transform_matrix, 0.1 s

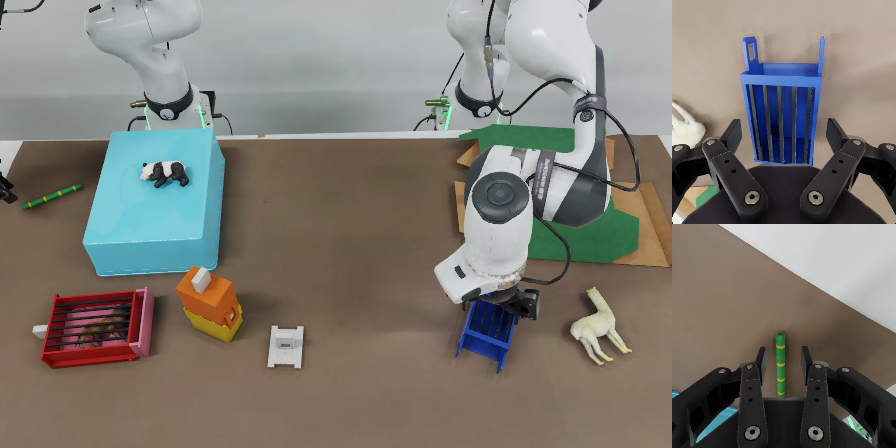R 347 -686 59, -10 19 -98, -87 -49 -1, 39. L 666 278 76, 0 23 -97, -44 -87 -21, 87. Camera 1052 -30 889, -59 4 -81, 4 100 2
right matrix: 0.479 -0.872 -0.098 0.347 -0.852 -0.489 0.189 -0.686 -0.213 -0.007 -0.977 0.059; gripper: 0.039
left matrix: 0.899 -0.437 0.000 0.666 -0.426 -0.875 0.231 0.278 -0.101 -0.208 -0.973 0.076; gripper: 0.087

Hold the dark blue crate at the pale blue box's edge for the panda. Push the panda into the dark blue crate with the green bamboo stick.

right matrix: 0.478 -0.872 -0.104 0.347 -0.852 -0.490 0.184 -0.686 -0.211 0.001 -0.977 0.059; gripper: 0.038
left matrix: 0.899 -0.438 0.000 0.666 -0.426 -0.875 0.231 0.278 -0.101 -0.207 -0.973 0.076; gripper: 0.088
